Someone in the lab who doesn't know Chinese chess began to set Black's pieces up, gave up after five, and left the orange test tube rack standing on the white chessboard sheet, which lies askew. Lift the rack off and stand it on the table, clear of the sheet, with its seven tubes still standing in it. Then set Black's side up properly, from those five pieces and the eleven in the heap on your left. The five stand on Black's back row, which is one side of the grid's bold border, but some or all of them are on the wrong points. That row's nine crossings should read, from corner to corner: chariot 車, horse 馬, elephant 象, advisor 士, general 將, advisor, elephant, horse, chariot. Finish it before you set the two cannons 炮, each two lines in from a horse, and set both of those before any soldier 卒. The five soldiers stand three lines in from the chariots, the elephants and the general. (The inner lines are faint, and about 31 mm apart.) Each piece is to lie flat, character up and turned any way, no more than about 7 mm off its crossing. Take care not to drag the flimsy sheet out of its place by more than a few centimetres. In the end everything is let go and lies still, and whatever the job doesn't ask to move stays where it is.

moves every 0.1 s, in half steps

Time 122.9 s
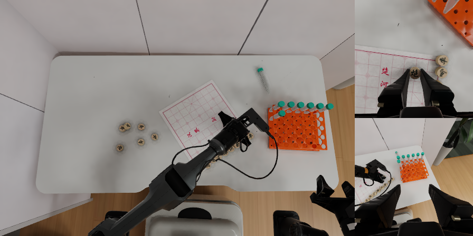C577 R613669243516567572597502477067 L561732291524595520564500423025

L503510500
L503510500500502500490
L503510500
L503508500500502500504
L504500502502500499514
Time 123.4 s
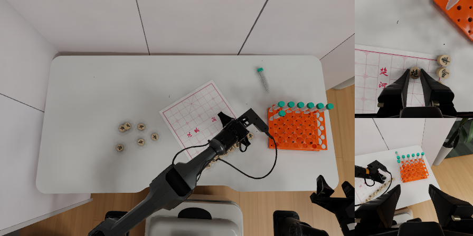C577 R613669243516567572597502477067 L560734291523595519564500423027

L504496502502500499510
L504478502502500499505
L504460502
L486448499498502501505
L467442494498504504505
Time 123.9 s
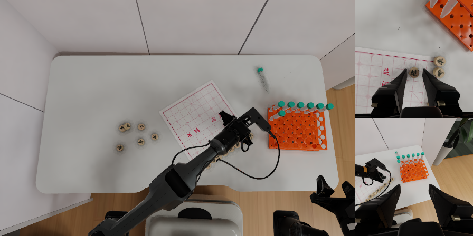C577 R613669243516567572597502477067 L561729291525595520563500422038

L418452484499508508500
L374468481499510511500
L342486484497512513500
L332492484499512511500
L333494481497514513500
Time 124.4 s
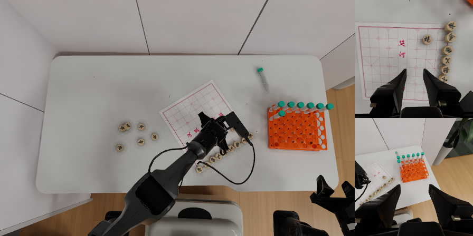C577 R613669243516567572597502477067 L534723286517597517555505417039

L335494477496514511500
L336496476496514511500
L334498473493512511500
L334498473493508511500
L334498470492506509500
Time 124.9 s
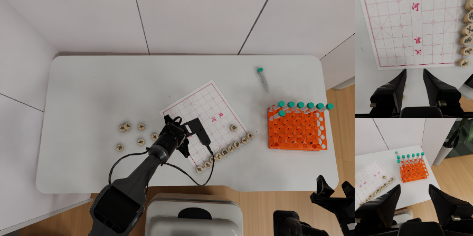C577 R613669243516567572597502477067 L500721281510599512546506412039

L334498470491502508500
L335500469489500506500
L334502467488492504500
L336504466487488503500
L340510465488482502500
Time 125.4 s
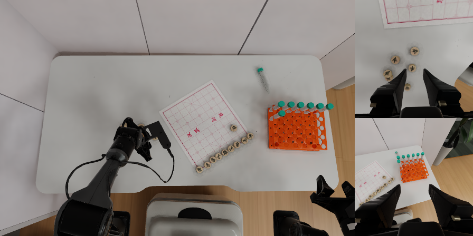C577 R613669243516567572597502477067 L466721277506600507549503413039

L345516461487478500500
L377522463490478498500
L405524469493478498500
L450516479496486498500
L480510485496492498500
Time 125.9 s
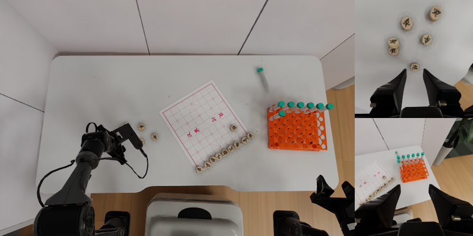C577 R613669243516567572597502477067 L444724273505600504559500419039

L496508488496496498500
L500508487495496497500
L500508487495496497500
L500508487495496497500
L500506487
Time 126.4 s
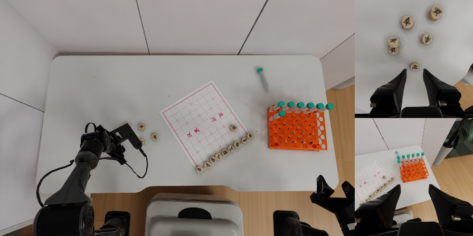C577 R613669243516567572597502477067 L444724272506600504560500420039

L501504489
L501502494
hold
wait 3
L495518497
L491538492500502500500
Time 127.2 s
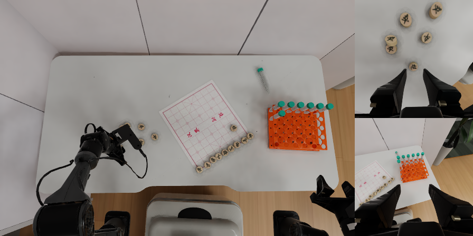C577 R613669243516567572597502477067 L444725271506600502561498420039

L492548494
L494548502
L496538508
L498530510
L499518508
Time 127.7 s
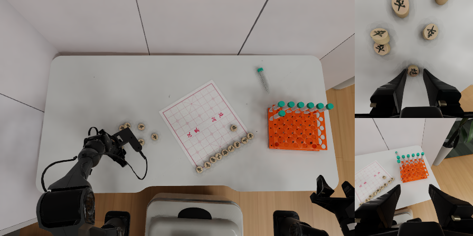C577 R613669243516567572597502477067 L443734270507600501560497420039

L499508506
L499504506
L501502504
hold
L500500503
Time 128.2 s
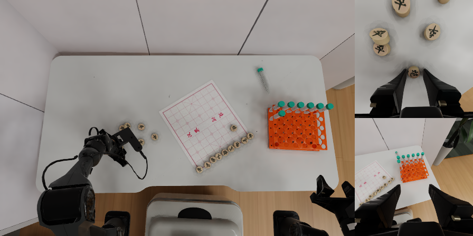C577 R613669243516567572597502477067 L443735270507600502560497420039

L500500503501500502492
L501500502501500502492
L501500502501500502465
L498502501501500502468
L498480501500500500477
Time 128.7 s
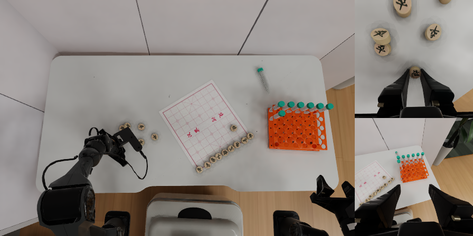C577 R613669243516567572597502477067 L443735271506600502560498420025

L498460501500500500477
L531432500498502501477
L561414499
L607428498498508501490
L634450494498510501490
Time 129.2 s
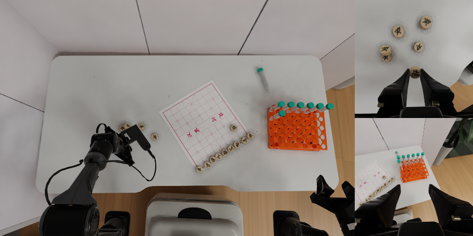C577 R613669243516567572597502477067 L455724271506600503558499419025

L652474490498508501490
L656484492500506503490
L657490493
L656494492
L655498490498496501490
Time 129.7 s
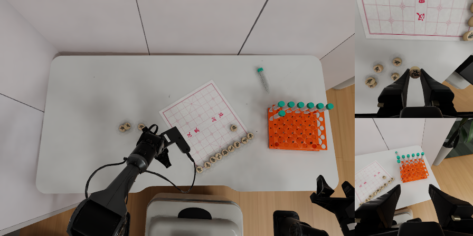C577 R613669243516567572597502477067 L484722270505600503555499417025

L655500490498492501490
L649506493498492501490
L643510492500492500490
L613514493500496503490
L587516493500500503490
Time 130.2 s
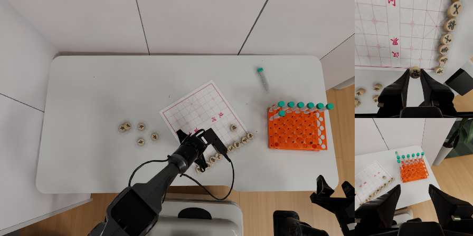C577 R613669243516567572597502477067 L517725268506600503558499419025

L546510496
L517502499
L504496502
L500494503
L500494503
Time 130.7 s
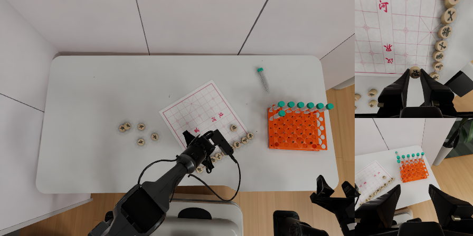C577 R613669243516567572597502477067 L521727267505600502558499419025

L500494503
L500494503
L501496502
hold
hold
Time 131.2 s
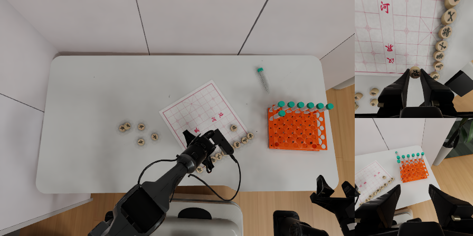C577 R613669243516567572597502477067 L521726268504600503558500418025

hold
L501508494
L503518487
L503532487
L501544492
L503544497
L503538500
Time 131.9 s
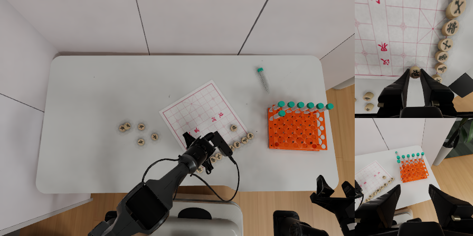C577 R613669243516567572597502477067 L521732266503600502558500419025

L503524500
L503514497
L503508497502500499504
L503506497
L500506497502500499490
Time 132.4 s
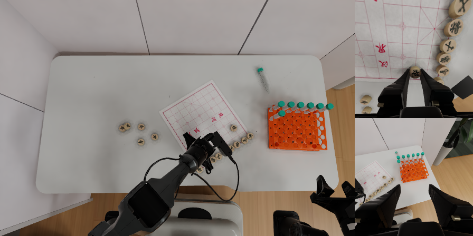C577 R613669243516567572597502477067 L521733266503600502558500419025

L500506497
L500506497500500497504
L502502499499500498514
L500500500500502500511
L501480502500500500505
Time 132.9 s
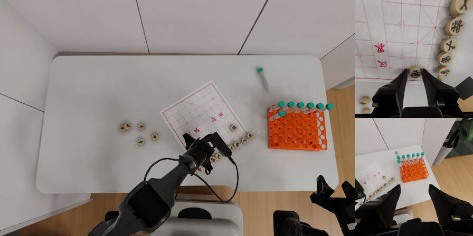C577 R613669243516567572597502477067 L521734266504600503558500419035

L501464502
L492444506499502498504
L482426512500504497505
L437432533501504494500
L395446552501500492500
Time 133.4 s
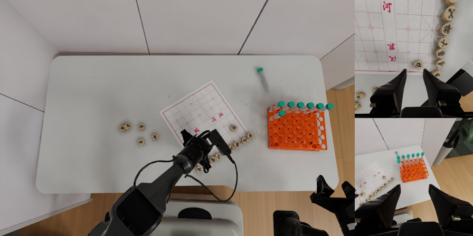C577 R613669243516567572597502477067 L517724269506600504556500417039

L358468564501498492500
L347484565501500492500
L351492570506500488500
L352496571510500487500
L356502571511498488500
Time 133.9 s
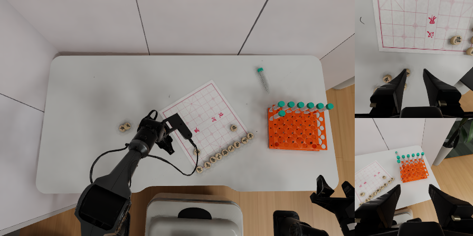C577 R613669243516567572597502477067 L485722282512599505557497418039

L362506568512496490500
L388512555509494492500
L413518542506492495500
L452516524502494496500
L482506512
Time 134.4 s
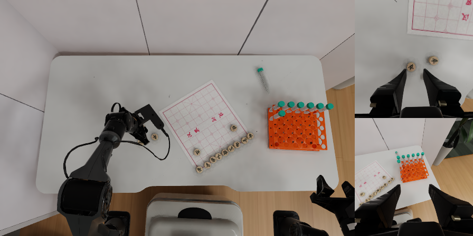C577 R613669243516567572597502477067 L466725291515598510560498420039

L496498508
L501496507
L501496507
L501496507
L501496507
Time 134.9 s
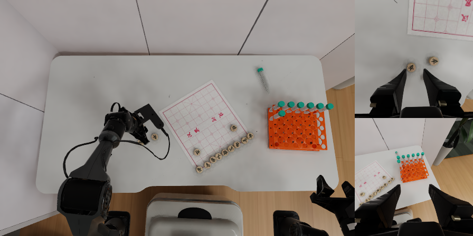C577 R613669243516567572597502477067 L466725291516598510560498420039

L498498504
hold
hold
hold
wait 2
L493516503
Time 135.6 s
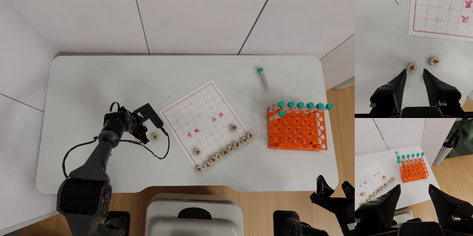C577 R613669243516567572597502477067 L466725292517598510561498420039

L488532507
L489542506
L494544502
L498538501
L500534497
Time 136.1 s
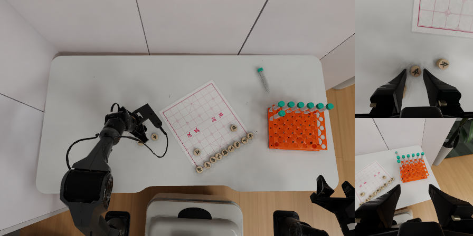C577 R613669243516567572597502477067 L464733294517598511561499421039

L501524494
L499514493
L499506493
L501504492
L501504492
L501504492
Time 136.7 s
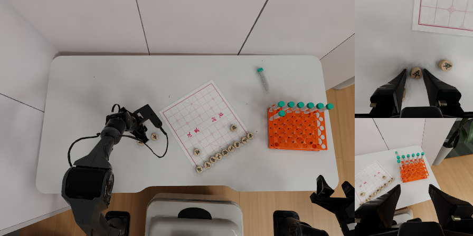C577 R613669243516567572597502477067 L464734294517598511561499421039

L499504493498498501492
L501502494498498501492
L500502497498500501465
L502502499500500500468
L500478500500500500477
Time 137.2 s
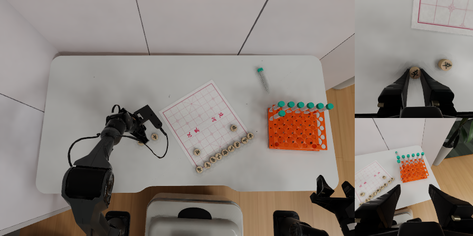C577 R613669243516567572597502477067 L464735293517598511561498421025

L500454500500500500477
L539428497498500501477
L579410495
L629428491498506501490
L657452483498508501490
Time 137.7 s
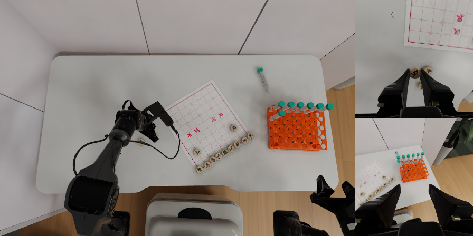C577 R613669243516567572597502477067 L478723293516598511561499421024

L667476480
L670486480
L667496480500498503490
L667500480500494503490
L664506480
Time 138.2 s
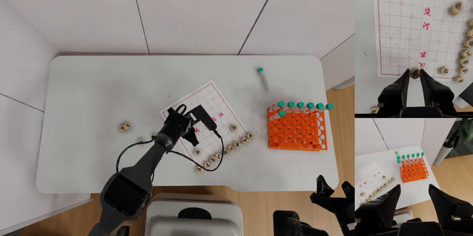C577 R613669243516567572597502477067 L510722290516598511560499420024

L660510481
L627516485500498500490
L596518489
L551512492
L521502501
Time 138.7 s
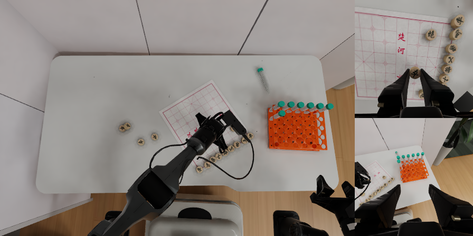C577 R613669243516567572597502477067 L536727286516598510561499420024

L503494503
L500492503
L500492503
L500492503
L501492502
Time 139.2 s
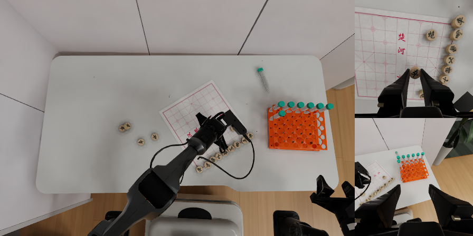C577 R613669243516567572597502477067 L536727286515598510561499421024

L501494502
hold
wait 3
L505506496
L509514492
L508530494
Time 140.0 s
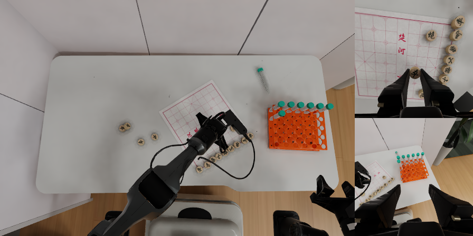C577 R613669243516567572597502477067 L536726286515598511561499421024

L506542495
L504546499
L503544500
L503530500
L502518499
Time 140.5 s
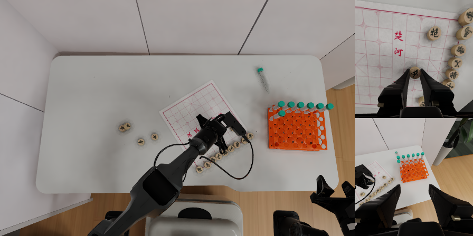C577 R613669243516567572597502477067 L537732286514598511561500421024

L502512499500502500504
L502510499
L502510499
L502508499500502500490
L503506500
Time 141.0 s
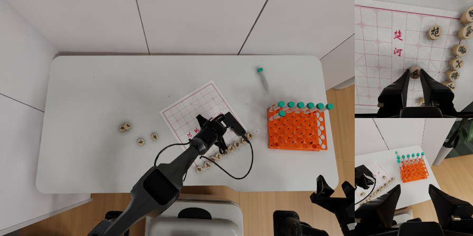C577 R613669243516567572597502477067 L537733286514598510561500421025

L503504500502502499514
L502502499502502499511
L500484500500500500506
L500466500
L489446499498500501505
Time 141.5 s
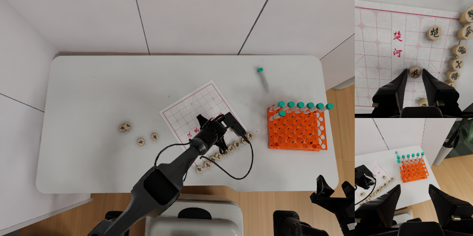C577 R613669243516567572597502477067 L537733286515598511561500420035

L482430500500502500505
L435436493500504503500
L389450490498502507500
L349474489496502511500
L337484490496500508500
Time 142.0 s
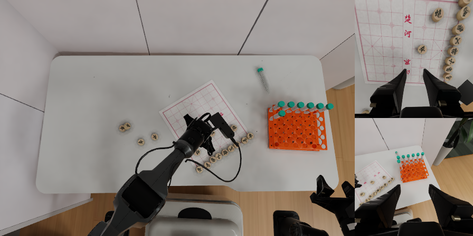C577 R613669243516567572597502477067 L520722283511599508558500419039

L336490489498500507500
L339492489497500505500
L341494488497496505500
L341496485495494504500
L348504484494488502500
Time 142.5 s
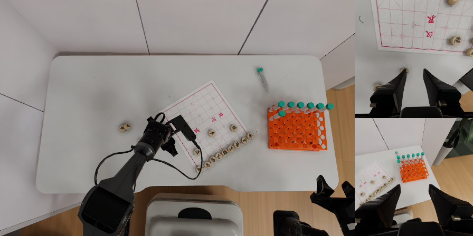C577 R613669243516567572597502477067 L486722279505600505559500419039

L352510486494484502500
L382514488496482501500
L410516491497482500500
L449508495500488497500
L477502498502492499500
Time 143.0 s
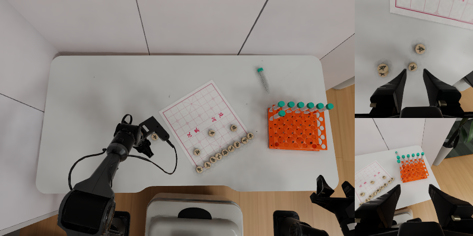C577 R613669243516567572597502477067 L466725277504600502566499425039

L494498499
L499496498
L499496498
L497496497
hold
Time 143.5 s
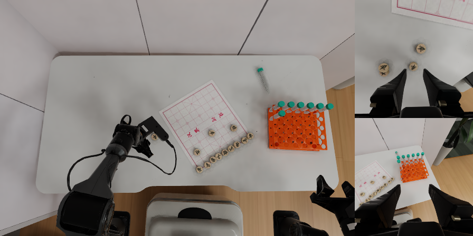C577 R613669243516567572597502477067 L466724277504600503566500425039

hold
hold
hold
hold
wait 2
L496520498
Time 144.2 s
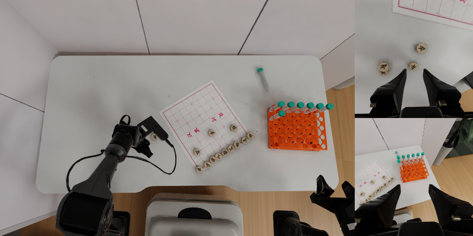C577 R613669243516567572597502477067 L466724277504600503567499426039

L490538498
L492550499
L494554499
L500546503
L501538504
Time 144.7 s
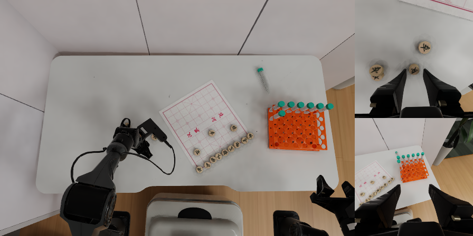C577 R613669243516567572597502477067 L464732276504600503568499427039

L501526504
L500516503
L501510502
L500508500
L500508500
L500508500
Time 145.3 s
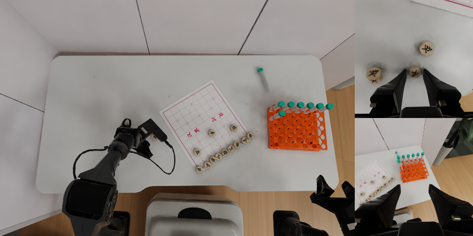C577 R613669243516567572597502477067 L464734277505600503568499427039

L500506500499504498492
L500504500499502498492
L500502500500502500465
L500500503500500500468
L500476503500500500477
